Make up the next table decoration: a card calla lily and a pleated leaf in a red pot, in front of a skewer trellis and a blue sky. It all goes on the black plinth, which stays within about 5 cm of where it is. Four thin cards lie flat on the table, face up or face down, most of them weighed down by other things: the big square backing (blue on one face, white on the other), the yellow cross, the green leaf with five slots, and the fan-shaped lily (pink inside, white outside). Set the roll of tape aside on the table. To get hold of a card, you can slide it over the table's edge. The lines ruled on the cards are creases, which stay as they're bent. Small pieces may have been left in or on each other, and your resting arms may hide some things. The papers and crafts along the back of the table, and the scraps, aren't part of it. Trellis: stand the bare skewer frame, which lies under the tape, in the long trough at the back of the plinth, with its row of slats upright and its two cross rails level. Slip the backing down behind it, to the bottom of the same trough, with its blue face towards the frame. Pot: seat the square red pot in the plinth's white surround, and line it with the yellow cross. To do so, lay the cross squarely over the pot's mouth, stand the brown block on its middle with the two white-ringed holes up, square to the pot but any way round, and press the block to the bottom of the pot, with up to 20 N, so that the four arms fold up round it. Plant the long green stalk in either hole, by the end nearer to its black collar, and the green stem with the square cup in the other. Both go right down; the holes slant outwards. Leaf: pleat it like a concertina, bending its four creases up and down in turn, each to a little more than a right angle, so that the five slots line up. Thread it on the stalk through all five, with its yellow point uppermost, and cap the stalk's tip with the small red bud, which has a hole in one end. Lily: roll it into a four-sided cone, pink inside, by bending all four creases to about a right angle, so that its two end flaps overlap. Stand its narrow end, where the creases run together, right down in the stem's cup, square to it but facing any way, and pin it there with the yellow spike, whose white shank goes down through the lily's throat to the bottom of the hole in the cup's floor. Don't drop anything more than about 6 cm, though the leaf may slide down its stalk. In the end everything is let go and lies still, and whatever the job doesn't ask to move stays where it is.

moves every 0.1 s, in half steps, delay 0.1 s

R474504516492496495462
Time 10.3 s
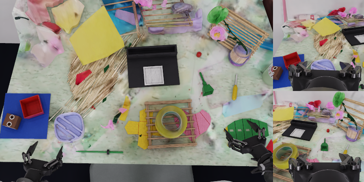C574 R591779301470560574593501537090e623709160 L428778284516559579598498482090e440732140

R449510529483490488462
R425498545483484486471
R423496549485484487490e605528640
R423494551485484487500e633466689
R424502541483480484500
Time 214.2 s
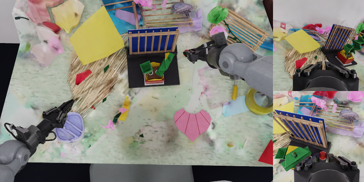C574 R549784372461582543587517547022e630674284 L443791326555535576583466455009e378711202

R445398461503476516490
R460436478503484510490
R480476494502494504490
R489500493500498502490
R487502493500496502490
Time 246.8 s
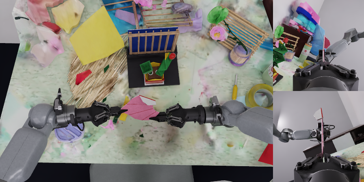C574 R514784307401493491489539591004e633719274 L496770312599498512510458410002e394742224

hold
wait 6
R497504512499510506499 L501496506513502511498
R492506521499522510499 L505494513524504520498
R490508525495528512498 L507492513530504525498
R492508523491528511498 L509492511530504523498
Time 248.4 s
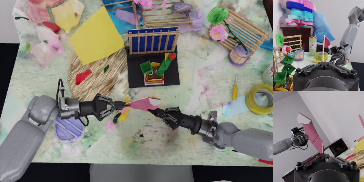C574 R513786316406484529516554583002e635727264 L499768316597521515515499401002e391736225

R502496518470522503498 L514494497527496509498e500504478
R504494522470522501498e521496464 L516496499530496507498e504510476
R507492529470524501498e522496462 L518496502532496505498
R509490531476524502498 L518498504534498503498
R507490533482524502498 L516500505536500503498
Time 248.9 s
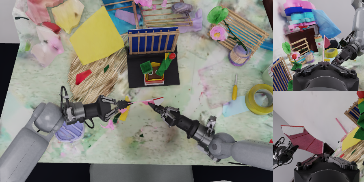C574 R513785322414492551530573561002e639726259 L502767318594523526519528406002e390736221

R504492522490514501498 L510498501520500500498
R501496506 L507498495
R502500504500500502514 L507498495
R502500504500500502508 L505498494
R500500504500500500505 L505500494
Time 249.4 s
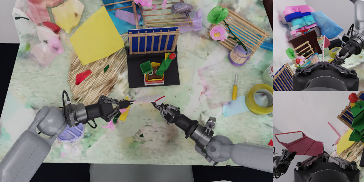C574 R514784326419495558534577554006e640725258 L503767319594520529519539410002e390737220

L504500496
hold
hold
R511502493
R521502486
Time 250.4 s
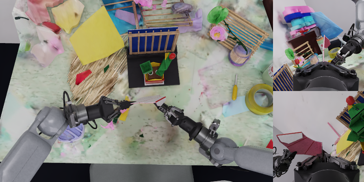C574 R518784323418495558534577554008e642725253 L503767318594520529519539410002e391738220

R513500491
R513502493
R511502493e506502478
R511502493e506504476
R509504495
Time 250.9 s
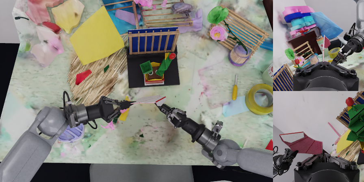C574 R520784321418495558533577554008e643724251 L503767318594520529519539410002e391738220

R505502494
hold
hold
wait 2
R521496512516500497505 L504496500516502499498
R540490524532500497505 L508494499532502499498
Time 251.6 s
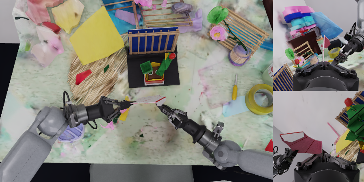C574 R522783321418494557533576556009e644724249 L504767318594519528519541411002e391738219

R547490534537498493500 L508496501536502501498
R541486534535496493500 L508496503536504501498
R537476538535494491500e499506494 L505494507536506503498
R533474537535492489500e499506492 L503500508536504505498
R531472531531490487500 L501500508535504507498e518524496
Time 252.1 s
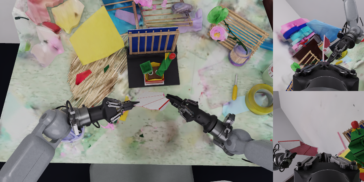C574 R531779328415481549534553578012e643725249 L506766318595512529513568428002e393741218

R528470527530488485500 L502504504535506509498e518524496
R522466524530484483540 L499502510535506511498
R518468522530482483540 L499502514533506515498
R511470511528480480540e504492504 L499500514531508517498
R508474505524478480534e504492502 L499496514531508517498
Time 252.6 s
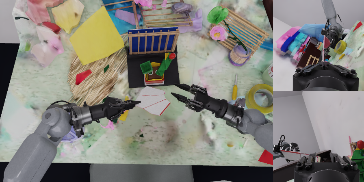C574 R536772332406484531526526593047e644722251 L507767318596514525500588452002e396745218

R502478496522478482522 L497498514530510521498
R495486489520476482511 L497498510528512523498e485478529
R484492482516474483500 L497498508526514524498e477466536
R476496478514474483500 L498506500521516528498
R461504470509474489500 L498506496518516528498
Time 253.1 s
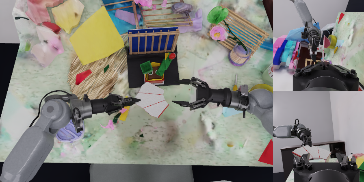C574 R533770327400499505504506600075e643721254 L507769320594530519474594478002e394741225

R453508466505476494500 L495506493512516525498
R460510474502484498500 L494506495506512519498e477456534
R467510483500492502500 L492508495503508514498e477458530
R471512485496498504500 L495508493499508510498
R471514483496498504500 L495506493499506508498
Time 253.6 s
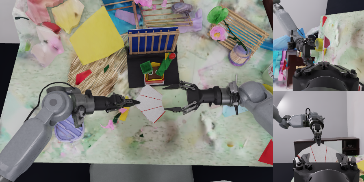C574 R525772321400500493493505600075e640724258 L507770318590543511458590486002e391734233

R475512484496498504500 L492506497499504508498
R479510488e490522495 L492506497499504508498e488472517
R485508491e493520493 L494504499499504506498e488470517
R487504493498500504500 L494502499
R489504493 L494502501500500504498
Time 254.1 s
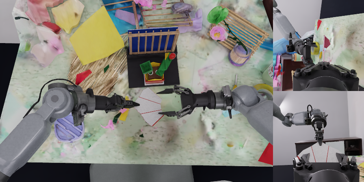C574 R521774318400498492492507599075e639727258 L506772316587548507453587487002e389729237

R489506493 L494502501500500504498
R488506495498500502500 L496500500500502504498e491472515
R489504493 L496502500e488468517
R492504495 L494502503
R496502498 L494502503
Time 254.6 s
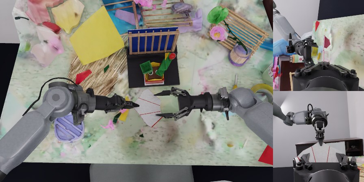C574 R519775317400497492492508599075e638729258 L506772316587550505451586488002e388725239

L493500505
L495500506
L495500506
L496500504
hold
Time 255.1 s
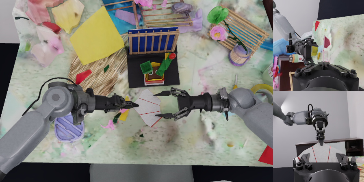C574 R519775317400497492491508599075e638729258 L505772316586550506451586487002e387725239

hold
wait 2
R496510500
R490518497
R488522495
R488522497
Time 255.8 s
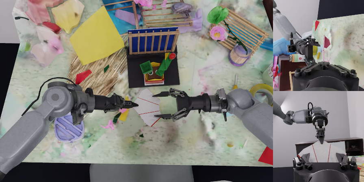C574 R517777316400497492492508599075e637730258 L505772316586550506451586487002e387725239

R490522497
R490520497
R492518495e488522495 L504496498
R492518495e489522493 L506492499
R493520493 L508492497
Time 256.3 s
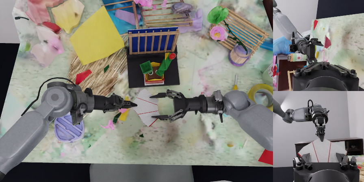C574 R515781317400496492492507599075e635734258 L504774316586551506450585487002e387724238

R493520491 L506492497
R495520491 L506492499
R497516494 L504494500
R499514494 L504496500
R499510494
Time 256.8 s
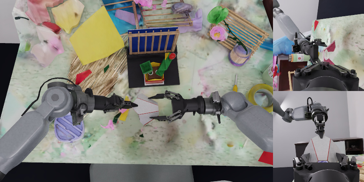C574 R514783316400496492492507599075e633736258 L505773316586551506450586487002e387724238

R501510494e495510493
R501508494e495510493
R500506496
R500504496
R500502498500498500486
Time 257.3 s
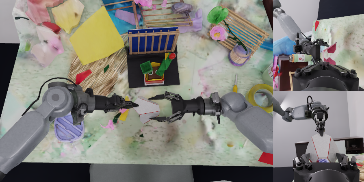C574 R514784316400496492492508599075e633737257 L505772316586550506451586487002e387725239

R500502498500498500486
R500500502500500502490 L496502502
L496504502
L496504500
L496504500
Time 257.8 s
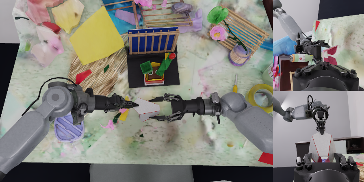C574 R514785315400496491491508599063e632738257 L506772316587550506451586487002e387725239

L498504500
R500498500500500500488 L498504500
R500498500500500500488 L498504500
R500498500500500500491 L498504500
L498504500
L498504500
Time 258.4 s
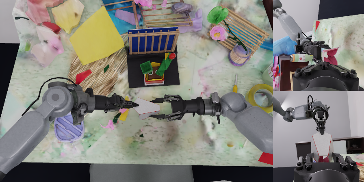C574 R514785315400496491491508599053e632738257 L506772316587550506451586487002e387725239

L498504500
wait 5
R500500500500500500493
R500500500500500500493
R500500500500500500488
R500500500500500500490
R500500500500500500493
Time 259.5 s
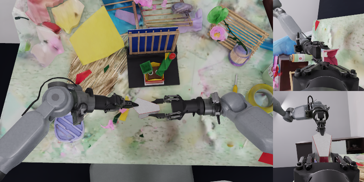C574 R514784315400496491491508599044e632738257 L505772316586550506451586487002e387725239

hold
hold
hold
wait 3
R520502502500500500509
R536502503500500500509
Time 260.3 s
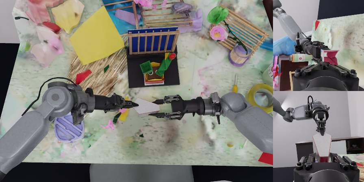C574 R514784315400496491491508599042e633737257 L505772316586550506451586487002e387725239

R542504506500502498507
R526504504
R522504500
R520502500
R522504502
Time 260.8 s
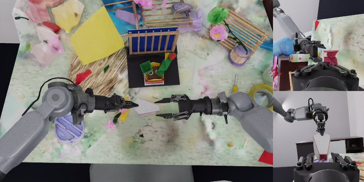C574 R521784316400496492491508599049e634736256 L505773316586550506451586487002e387725239

R518502504e499506492
R516502501e499506492
R514502501
R512502499
R514502501
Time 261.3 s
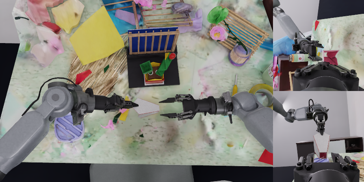C574 R525784316400496492491508599049e635736254 L505773316586550506451586487002e387725239

R510502501
R504502500
hold
hold
R520510504511494489484 L509494507511506509498
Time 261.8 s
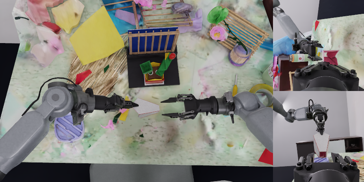C574 R526784316400497492492508599049e636735254 L505773316586550506451586487002e387725239

R538520506522490478484 L517490512525512516498
R547518516527492472488 L529482513533516517498
R547516516527492470500 L529482513531514517498e505482533
R545516512529490473500 L529480513531514517498e503474536
R545516512529490473500 L527484509531516517498
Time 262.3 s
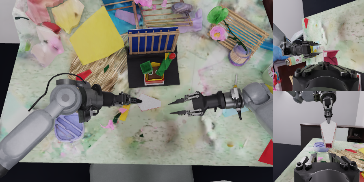C574 R536790318404522485482490598034e640727255 L509771320578562511437577514002e389723245

R545516512527490472500 L530486507531516517498
R545514512527490472500 L529484509531516517498
R545514514527490472500 L529484511531516517498e506470539
R543514512527490472500 L527486511531514517498e506460541
R543514514527490472500 L525486508530514519498
